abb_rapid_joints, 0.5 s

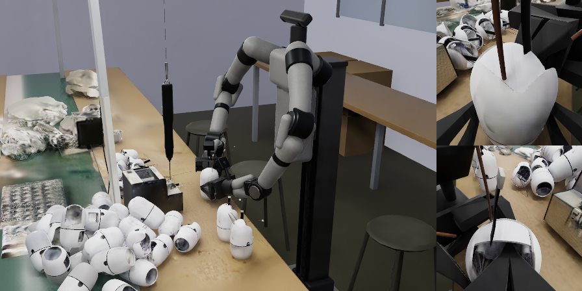R joints -20 49 -69 -101 23 -18 -11, 346 25 79, 35 89 -29, 93 -37 1, 0. L joints -35 41 -94 -76 37 -45 -3, 339 22 52, 41 -88 -24, -91 -42 0, 70. Camera 930 1692 857, -33 -88 -34, -94 35 0
T_ROB_R: MoveAbsJ [-19.9,49.4,-68.5,-101.0,23.4,-17.9,-10.9], vmax, fine, tool0;
T_ROB_R: g_MoveTo 0.0;
T_ROB_L: MoveAbsJ [-35.2,41.2,-94.4,-76.1,37.3,-45.0,-3.2], vmax, fine, tool0;
T_ROB_L: g_MoveTo 69.7;

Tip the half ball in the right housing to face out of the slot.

T_ROB_R: MoveAbsJ [-21.4,55.9,-70.3,-105.2,24.7,-19.0,-11.9], vmax, fine, tool0;
T_ROB_L: MoveAbsJ [-35.0,41.1,-94.1,-75.6,37.9,-45.4,-4.5], vmax, fine, tool0;
T_ROB_L: g_MoveTo 61.3;
